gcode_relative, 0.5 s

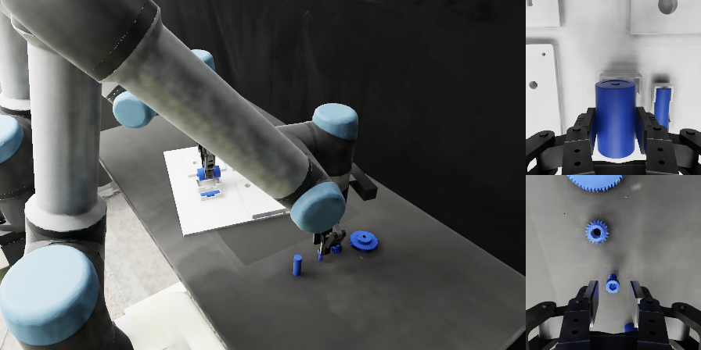R 484 -280 56, 0 0 -100, -31 -95 0, 27. L 423 90 65, 0 0 -100, -31 -95 0, 31. Camera 19 -702 660, 49 66 -57, 81 -59 0

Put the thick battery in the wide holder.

T1 G91 G1 X0.0 Y0.0 Z0.0 A0.0 B0.0 C0.0 S26.6
T2 G91 G1 X-0.2 Y1.6 Z-2.2 A0.0 B0.0 C0.1 S0.3
